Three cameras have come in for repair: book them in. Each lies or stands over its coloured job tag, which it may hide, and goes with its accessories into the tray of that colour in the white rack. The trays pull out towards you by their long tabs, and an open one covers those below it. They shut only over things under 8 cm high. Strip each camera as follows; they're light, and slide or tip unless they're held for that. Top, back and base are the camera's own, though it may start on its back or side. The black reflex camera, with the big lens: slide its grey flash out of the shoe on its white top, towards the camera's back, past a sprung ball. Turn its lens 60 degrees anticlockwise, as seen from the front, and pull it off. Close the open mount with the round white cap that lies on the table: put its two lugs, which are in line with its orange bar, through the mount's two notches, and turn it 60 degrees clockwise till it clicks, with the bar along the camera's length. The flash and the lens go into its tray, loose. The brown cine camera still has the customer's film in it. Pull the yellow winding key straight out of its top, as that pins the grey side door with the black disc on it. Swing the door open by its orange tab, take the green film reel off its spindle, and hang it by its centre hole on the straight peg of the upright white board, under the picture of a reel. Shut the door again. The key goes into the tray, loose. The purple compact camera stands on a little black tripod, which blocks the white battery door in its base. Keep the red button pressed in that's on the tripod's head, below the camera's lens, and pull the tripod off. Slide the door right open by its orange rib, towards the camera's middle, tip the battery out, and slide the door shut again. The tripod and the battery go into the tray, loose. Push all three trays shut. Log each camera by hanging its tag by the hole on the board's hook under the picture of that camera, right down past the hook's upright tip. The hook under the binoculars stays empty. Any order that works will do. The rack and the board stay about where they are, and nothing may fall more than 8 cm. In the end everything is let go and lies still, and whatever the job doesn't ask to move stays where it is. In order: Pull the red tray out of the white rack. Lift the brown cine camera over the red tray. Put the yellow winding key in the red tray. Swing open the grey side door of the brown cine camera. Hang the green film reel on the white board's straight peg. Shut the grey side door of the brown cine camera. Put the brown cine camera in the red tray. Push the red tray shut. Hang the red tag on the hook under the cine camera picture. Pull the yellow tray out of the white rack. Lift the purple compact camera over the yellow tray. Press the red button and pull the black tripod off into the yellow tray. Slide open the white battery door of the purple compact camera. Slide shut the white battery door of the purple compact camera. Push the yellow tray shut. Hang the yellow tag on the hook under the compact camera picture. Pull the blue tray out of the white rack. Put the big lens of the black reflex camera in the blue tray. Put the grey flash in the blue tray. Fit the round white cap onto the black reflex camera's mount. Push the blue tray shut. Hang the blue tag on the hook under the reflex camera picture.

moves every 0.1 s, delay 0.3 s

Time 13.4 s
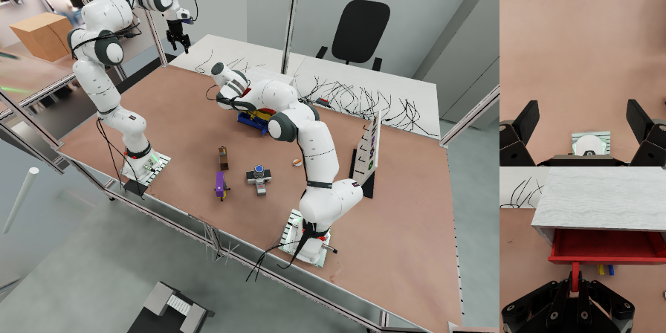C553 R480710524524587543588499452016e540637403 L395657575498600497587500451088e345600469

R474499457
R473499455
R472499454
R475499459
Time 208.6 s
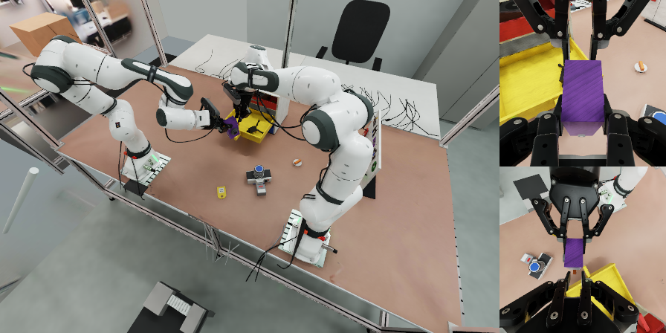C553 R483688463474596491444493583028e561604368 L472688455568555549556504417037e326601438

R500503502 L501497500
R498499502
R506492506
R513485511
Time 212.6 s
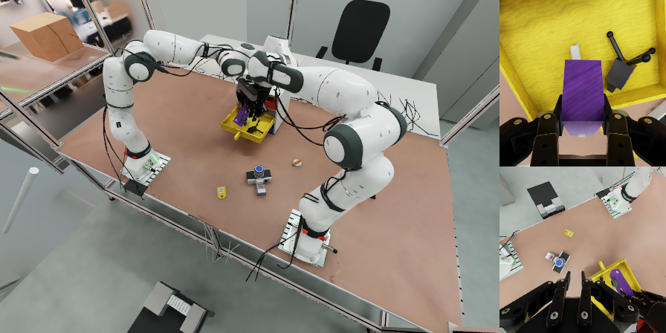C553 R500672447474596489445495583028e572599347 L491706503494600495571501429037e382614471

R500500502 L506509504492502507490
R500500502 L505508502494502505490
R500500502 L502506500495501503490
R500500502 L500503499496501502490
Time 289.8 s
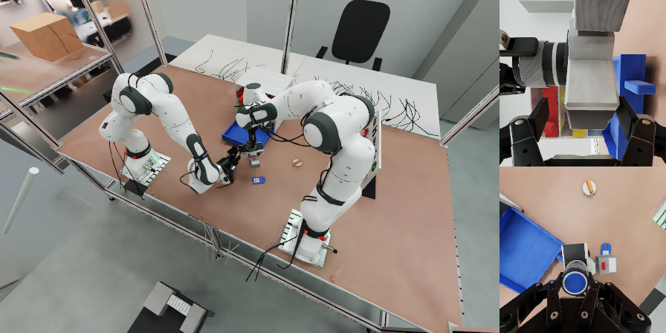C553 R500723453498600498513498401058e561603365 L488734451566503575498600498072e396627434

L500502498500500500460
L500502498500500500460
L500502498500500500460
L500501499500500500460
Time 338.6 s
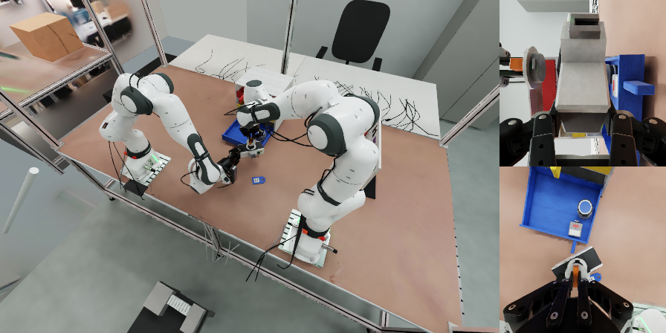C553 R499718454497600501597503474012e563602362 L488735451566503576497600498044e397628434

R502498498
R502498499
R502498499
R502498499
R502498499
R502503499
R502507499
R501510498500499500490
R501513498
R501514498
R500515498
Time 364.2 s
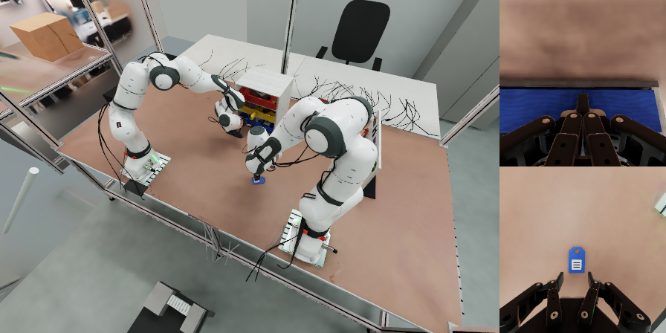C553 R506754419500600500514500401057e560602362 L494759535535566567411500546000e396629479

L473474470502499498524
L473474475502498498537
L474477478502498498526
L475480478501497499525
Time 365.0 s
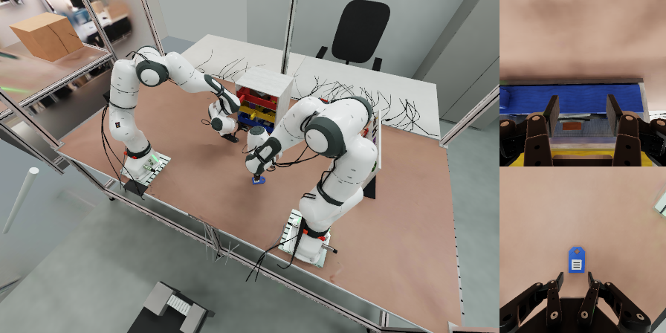C553 R506754419500600500514500401057e560602362 L487751518538565566413499550052e389620472

L480487485501496499500
L481487486501497499500
L481487486500497499500
L481487487500496499500
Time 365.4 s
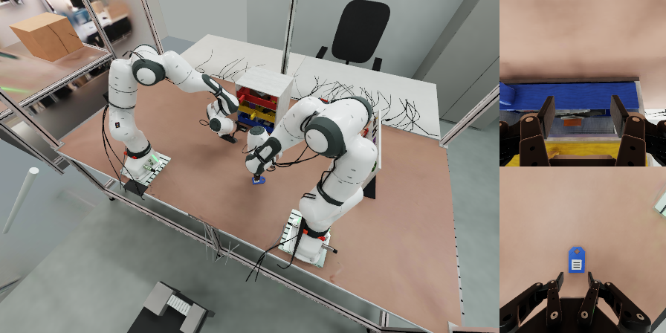C553 R506754419500600500514500401057e560602362 L486750515537565566413499550060e387618470

L482488488501496499500
L483490490501497499500
L484492492501497499500
L485493494501497499500
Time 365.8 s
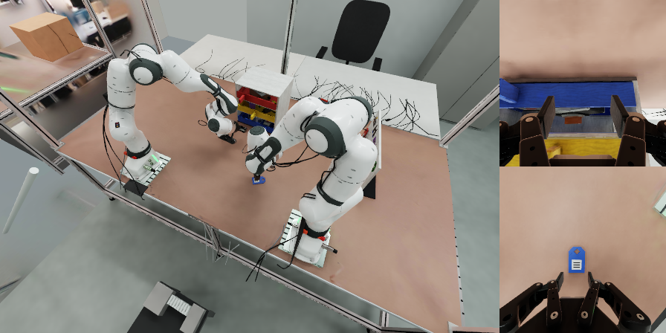C553 R506754419500600500513500401057e560602362 L485749513537565566413499550060e386617469

L486493495501497499500
L486492495501497499500
L488493494500497499500
L491493495
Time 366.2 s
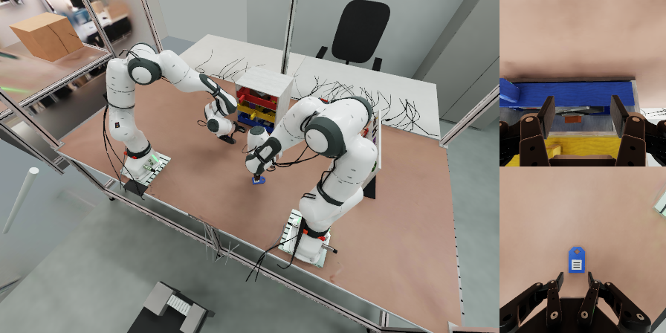C553 R506754419500600500513500401057e560602362 L484748513537565566413499550060e385616468

L495495497
L498498500
hold
L502503502
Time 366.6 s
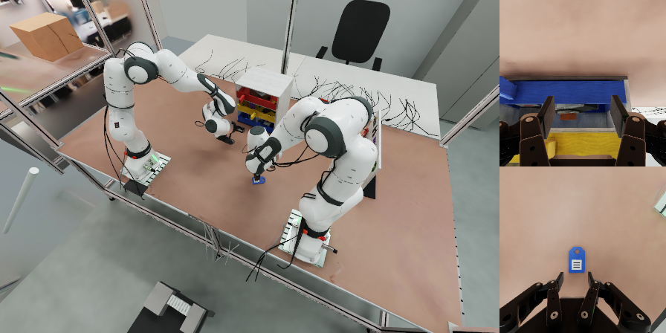C553 R506754419500600500513500401057e560602362 L481746511536564567412500548060e383614467

L502504501
L502504501
L502504501
L502504501
L502504501
L503504501
L503503501
L503502502
L503501502
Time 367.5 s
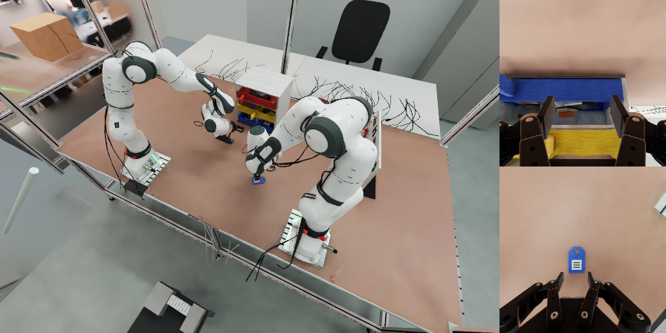C553 R506754419500600500513500401057e560602362 L480746511536564568412500547060e382613467

L503500502
L502500501
hold
hold
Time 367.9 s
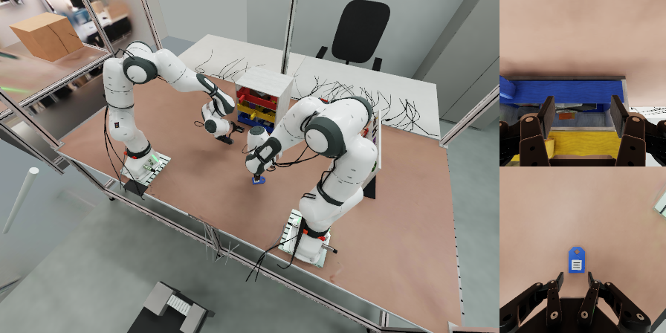C553 R506754419500600500513500401057e560602362 L480746511536565567412500547060e383614467

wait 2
R501510500
R501518500
R500524500
R498523501500501501500
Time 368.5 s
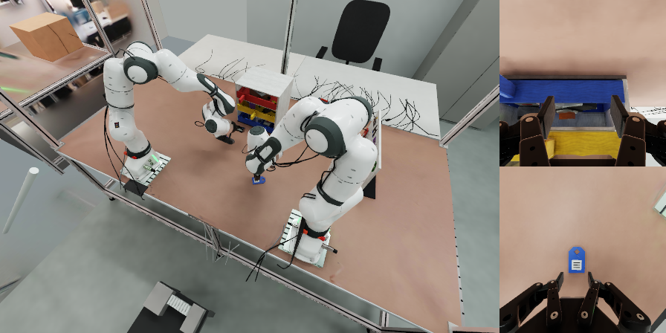C553 R506755419501600500514500401057e560602362 L481746511536564568412500547060e383614467

R496524502
R496522503
R495520503
R494518504
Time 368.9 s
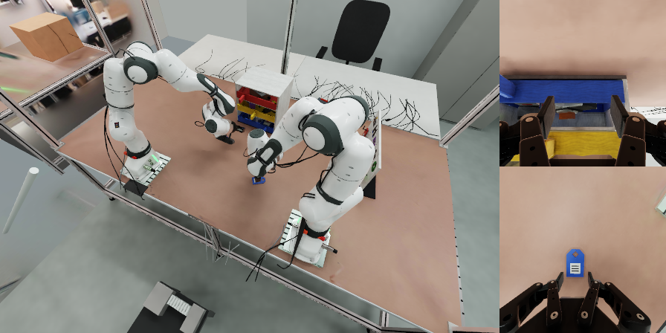C553 R507758419502600500513500401057e559603365 L481746511536564568412500547060e383614467

R494515504
R493514504
R492514504
R492513504
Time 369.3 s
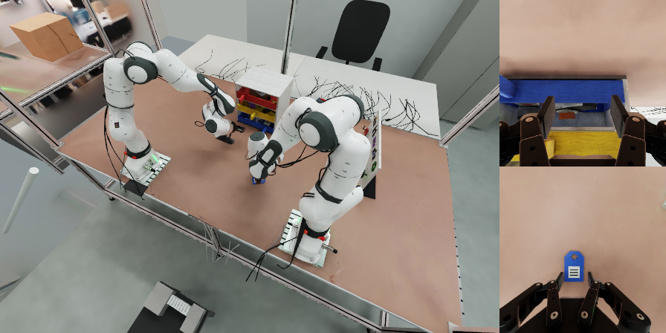C553 R508763418502600500513499401057e558605369 L481746511536564568412500547060e383614467

R491512504
R491510504
R491508505
R491506505
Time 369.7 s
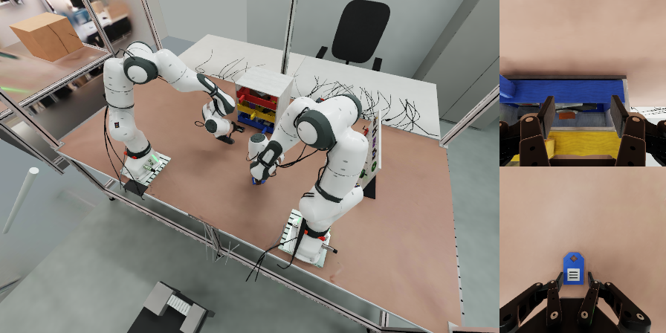C553 R508765418502600500513499401057e557606371 L481746511536564568412500547060e383614467

R491506505
R492506504
R495505502
R498503501
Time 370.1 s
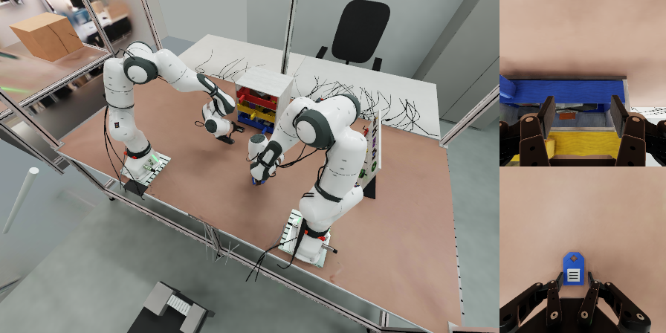C553 R507766419501600500513500401057e556607373 L481746511536565567412500547060e383614467

hold
hold
R501498500
R501498500
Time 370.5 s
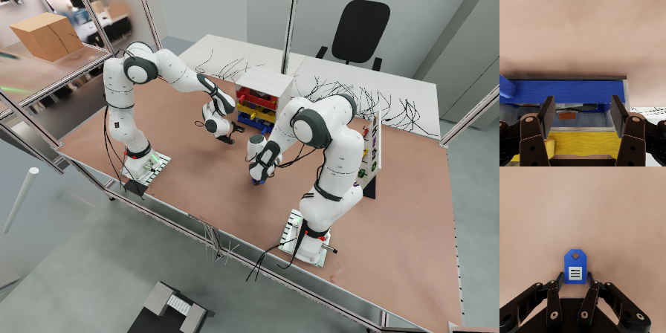C553 R506768419500600500513499401057e555608374 L481746511536565567412500547060e383614467

R501498500
R501498500
R501498500
R501498500
R501498500
R501498500
R501498500
R501497500
R501497500500500500460
R501497500500500500460
R501497499500500500460
R502500497500500500460
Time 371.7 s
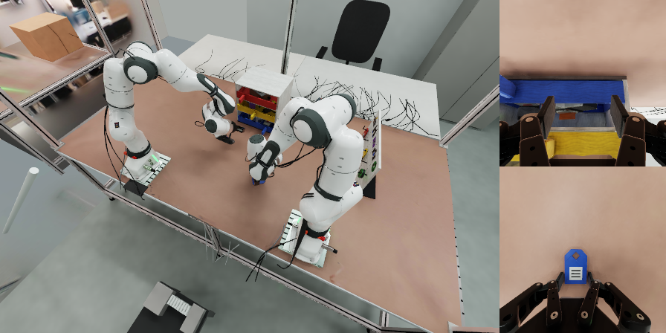C553 R506768420500600500513500401057e555608374 L481746511536565567412500547060e383614467

R503500497499500500460
R502500497499500500460
R502500497
R502500497
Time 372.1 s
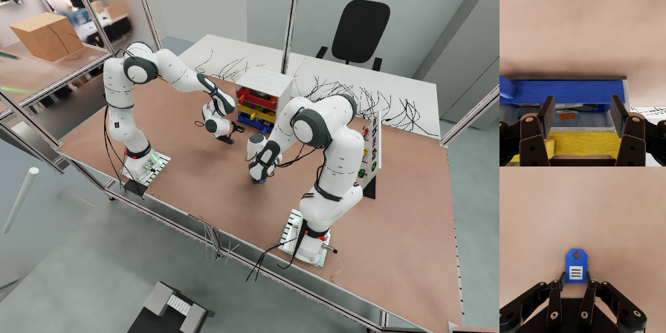C553 R505767420500600500513500401048e555608374 L481746511536565567412500547060e383614467

R502500497
R501500498
R501494499
R500488499
R500471500
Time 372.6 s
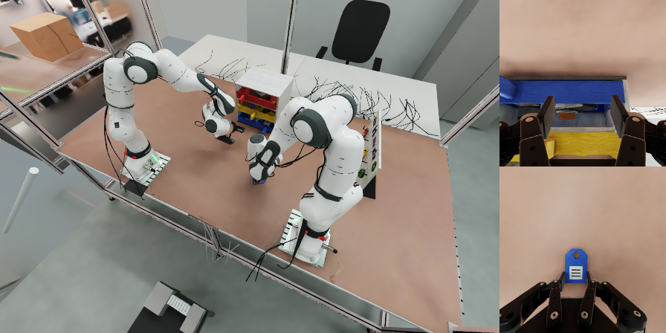C553 R506767420500600500513500401048e555607374 L481746511536565567412500547060e383614467

R500456500
R500461500
R501472500
R502486499
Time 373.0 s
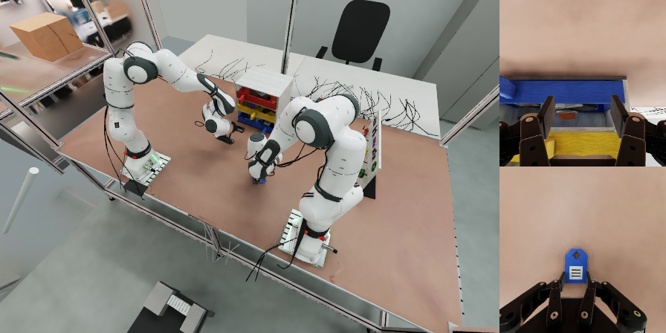C553 R506763419500600498512498401048e557606370 L481746511536565567412500547060e383614467

R501497498
R500501498
R498502500
R497501501
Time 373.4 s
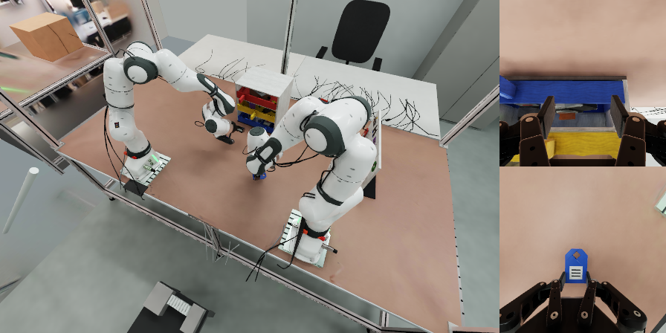C553 R507755420501600500513500401048e560603363 L481746511536565567412500547060e383614467

R497501502
R497501502
R497501502
R497501502
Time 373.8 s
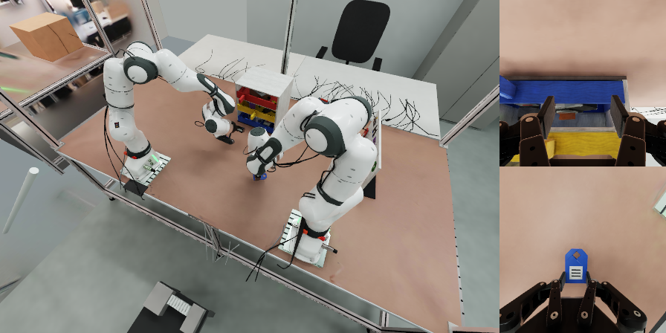C553 R507756419501600500513500401048e560602362 L481746511536565567412500547060e383614467

R497501502
R497501502
R497501502
R498501501
R498501501
R498501501
R498501500
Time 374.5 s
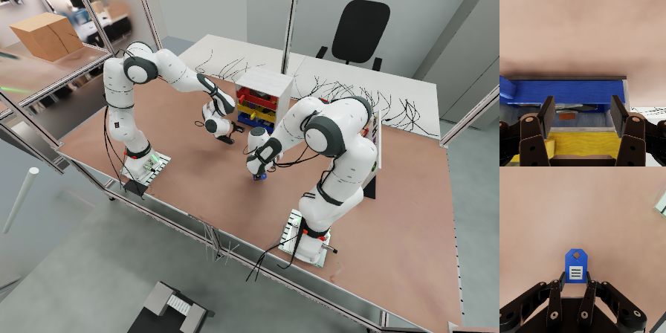C553 R506755419500600500513500401048e560602362 L481746511536565567412500547060e383614467

hold
hold
hold
hold
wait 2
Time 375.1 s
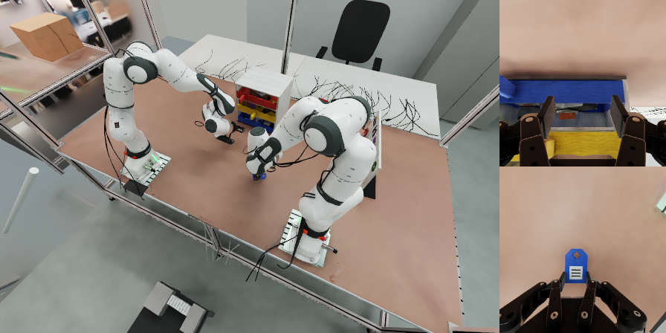C553 R506756419500600500513500401048e560603363 L481746511536565567412500547060e383614467

R511495510501501499490
R522491519502502498490
R524491521502502498490
R533487525502502497490
R539483526502503496490
R544480528502503495490
R538481522502502495490
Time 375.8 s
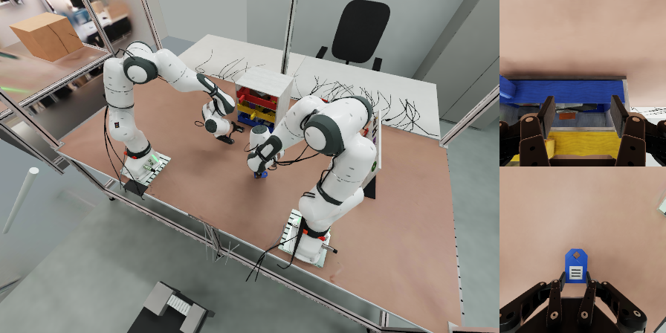C553 R509755423500600500511500401048e561603363 L481746511536565567412500547060e383614467

R540479520502502495490
R543479519503502495490
R548477521503502494490
R542480517502501494490
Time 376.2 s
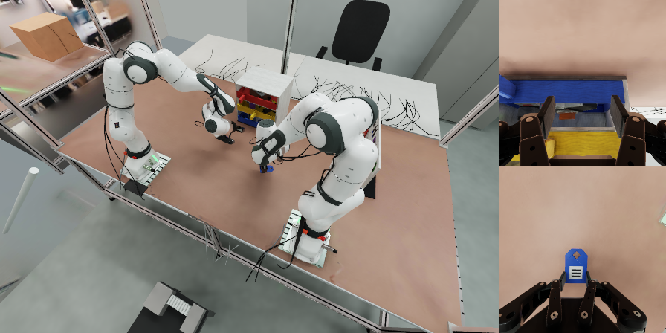C553 R518753431501600500507500400048e563602363 L481746511536565567412500547060e383614467

R544479515502501494490
R546478515502502494490
R551477516502502494490
R544480513502502494490
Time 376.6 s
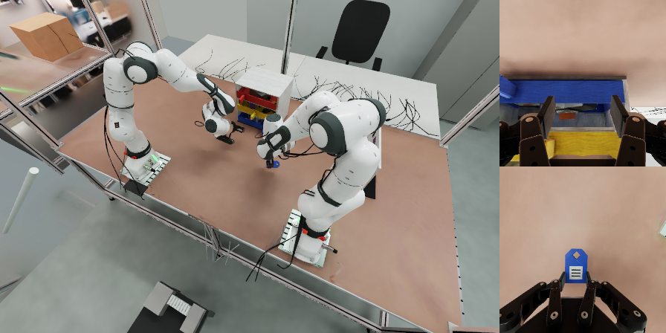C553 R527749437502600502503501400048e566601361 L481746511536565567412500547060e383614467

R545479511502502494490
R547478510501502494490
R552477510501502494490
R545479508501502494490
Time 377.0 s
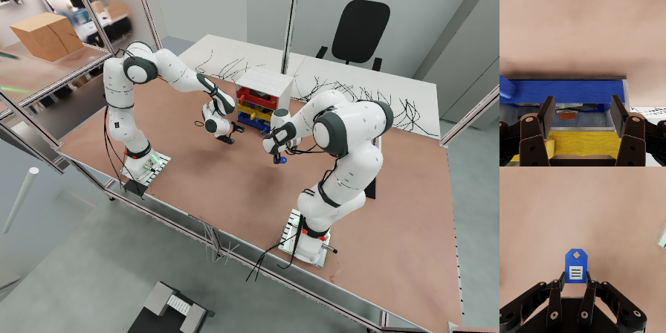C553 R537745442504600502500502400047e568601358 L481746511536565567412500547060e383614467

R547478506501502494490
R548478504501502494490
R553476504501503494490
R545479503501502494490
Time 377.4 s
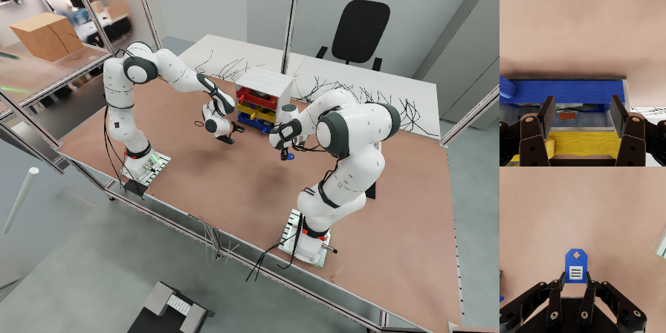C553 R548741446507600502497503400047e571600356 L481746511536565567412500547060e383614467

R547478501501502494490
R549478499500503494490
R554476498500503494490
R546479498500502494490
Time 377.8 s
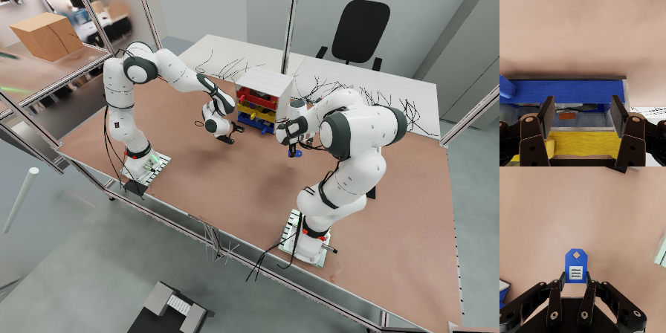C553 R559738448509600503493503400047e572599353 L481746511536565567412500547060e383614467

R547478496500503494490
R548477494500503494490
R553476492500504494490
R546479492500503495490
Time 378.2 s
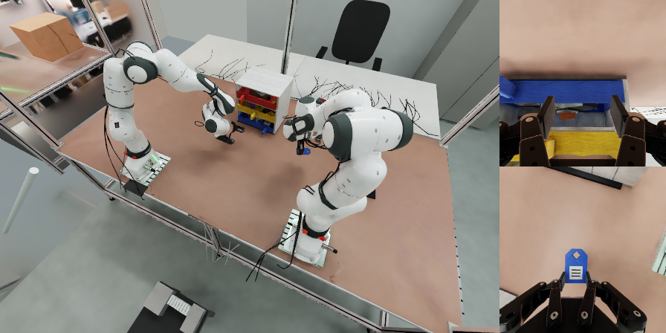C553 R571734449511599502490503401047e574599350 L481746511536565567412500547060e383614467

R547478490500503495490
R548478488499503494490
R552476486499503494490
R544479487499503495490
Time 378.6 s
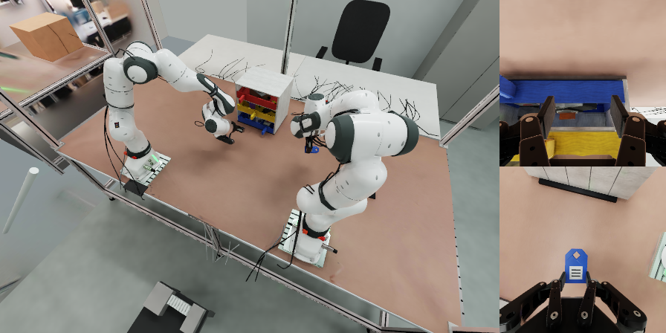C553 R583729448512599501485503401047e575599347 L481746511536565567412500547060e383614467

R545478485499503495490
R547478482499503495490
R551476480499504494490
R543479482499503495490
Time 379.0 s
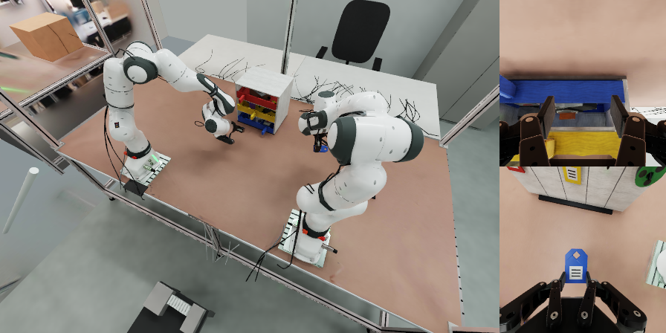C553 R594725447514599500482503402047e576599343 L481746511536565567412500547060e383614467

R543479480499503495490
R544478477498504495490
R548477474498504495490
R541480478498503495490
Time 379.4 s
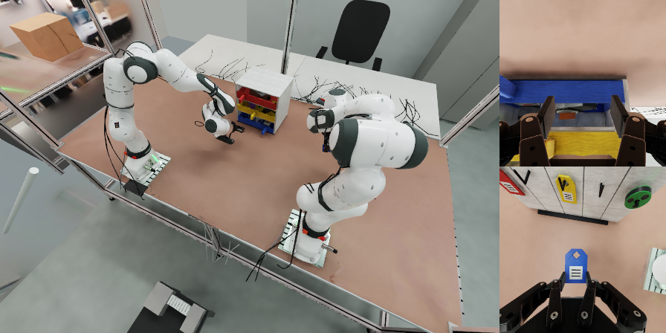C553 R605721443515599499478502402047e577599340 L481746511536565567412500547060e383614467

R541479475498504496490
R542479472498504496490
R545478469498504495490
R539481473498503495490
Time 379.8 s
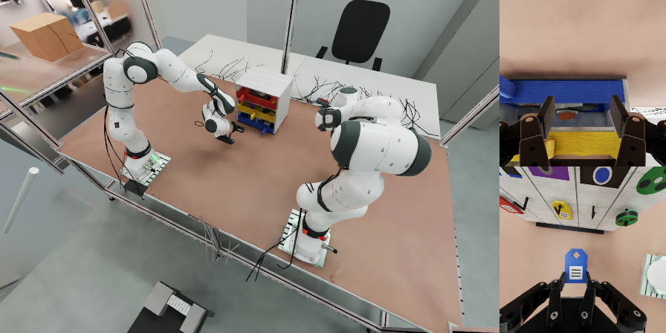C553 R614718439516599497474501403047e577599336 L481746511536565567412500547060e383614467

R535482473498503496490
R530483474498503496490
R529484475498503496490
R527485476498503496490
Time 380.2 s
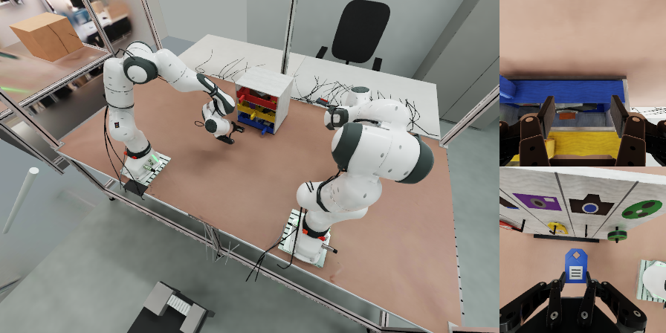C553 R624715434516599495470500405047e576599333 L481746511536565567412500547060e383614467

R522486479499502496490
R517492483499501496490
R512497486499500496490
R510502487498500496490
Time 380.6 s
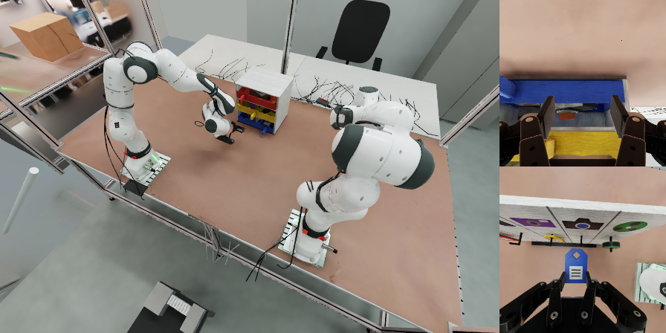C553 R630712430516599494467500406047e576600331 L481746511536565567412500547060e383614467

R509505488498500496490
R509508488498500497490
R509510489499500497490
R510509490499500496490
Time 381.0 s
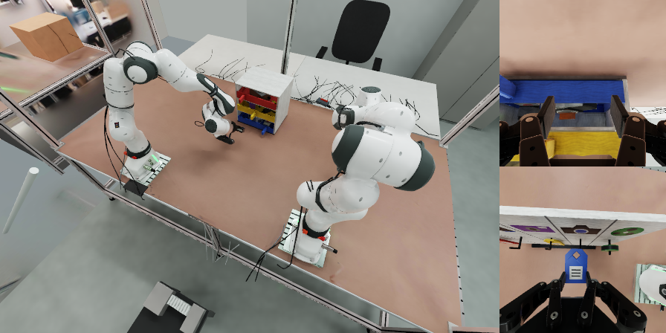C553 R632712429516598494467500406047e576600330 L481746511536565567412500547060e383614467

R511507491499500496490
R511505492499500496490
R511503492499500496490
R511502493499500496490
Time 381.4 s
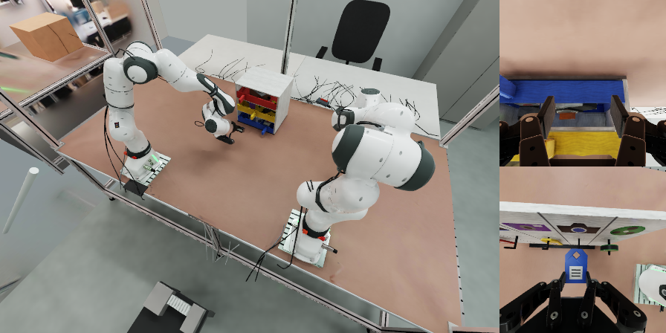C553 R631714428516598494467499406047e576600331 L481746511536565567412500547060e383614467

R510502493500500496490
R508502494500501497490
R505501495
R501500497
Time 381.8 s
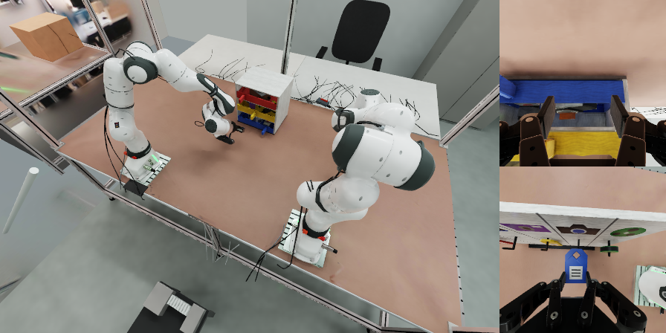C553 R632714427517598493468499405047e576600331 L481746511536565567412500547060e383614467

hold
R499498500
R498498500
R498498500
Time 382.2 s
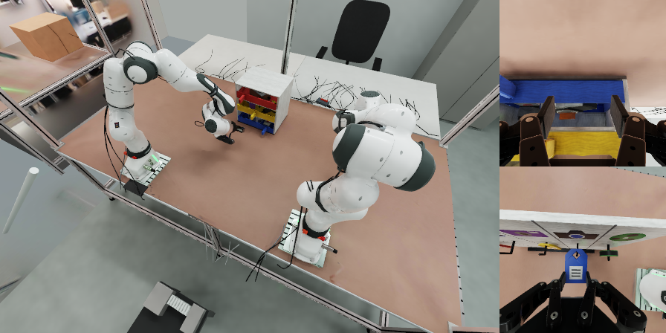C553 R634715426519598493467499406047e576600331 L481746511536565567412500547060e383614467

R498498500
R498498500
R498498500
R498498500
R498499500
R498499499
hold
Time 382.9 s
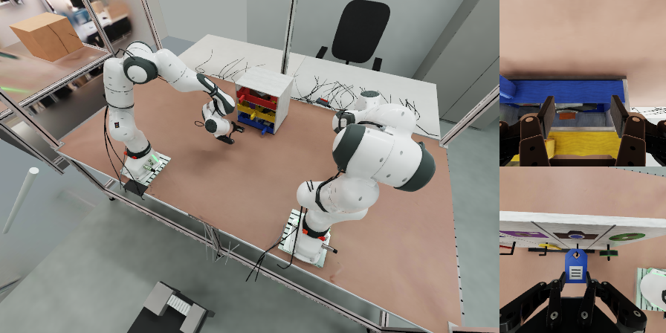C553 R634715426519598493466500406047e576600330 L481746511536565567412500547060e383614467

hold
hold
R499502500
R500504501500500501490
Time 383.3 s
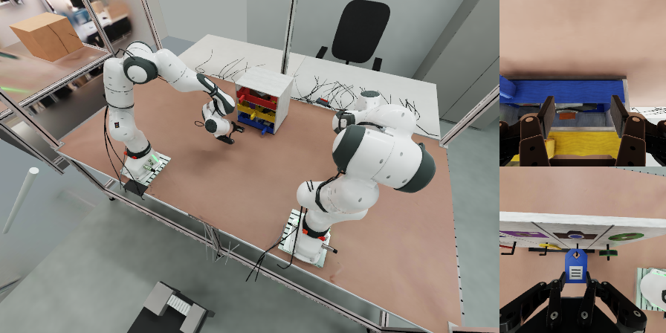C553 R634715426519598493466500406047e576600330 L481746511536565567412500547060e383614467

R500506501
R500508501
R501511502
R501513502
R502517502
R504520503
